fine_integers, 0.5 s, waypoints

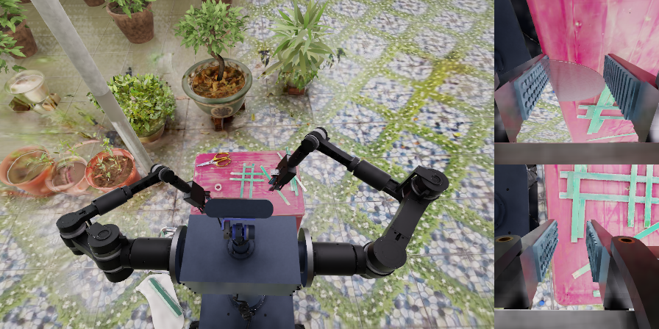R 403 -113 211, 1 34 -94, 100 0 1, 27. L 362 190 48, 0 -43 -90, 100 1 0, 49. Camera -198 -40 1317, 54 4 -84, 3 -100 -2
40331,-11284,21059,-20372,-20313,-3642,2660,36220,18951,4759,19664,19854,-4410,4941

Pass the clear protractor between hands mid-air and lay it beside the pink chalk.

40198,-11020,20818,-20380,-20293,-3636,2836,36086,18925,3574,19668,19822,-4417,4614
